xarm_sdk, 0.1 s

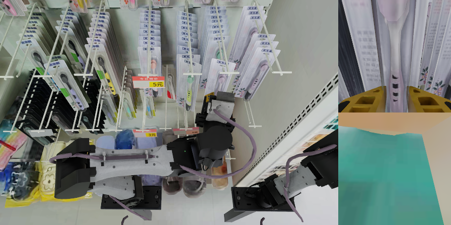R 270 -508 789, 83 -1 -56, -3 -100 -2, 94. L 212 -38 817, 99 -16 1, -16 -99 -1, 18. Camera -151 80 1371, 49 2 -87, 1 -100 -2
right.set_servo_cartesian([269.8, -508.3, 788.9, -178.1, -55.7, -3.0])
right.set_gripper_position(848)
left.set_servo_cartesian([212.0, -37.8, 816.9, -60.7, -89.4, -128.8])
left.set_gripper_position(166)

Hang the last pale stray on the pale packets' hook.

right.set_servo_cartesian([269.9, -508.1, 789.1, -178.2, -55.7, -2.9])
right.set_gripper_position(850)
left.set_servo_cartesian([187.0, -37.6, 813.9, -81.1, -88.9, -115.2])
left.set_gripper_position(0)
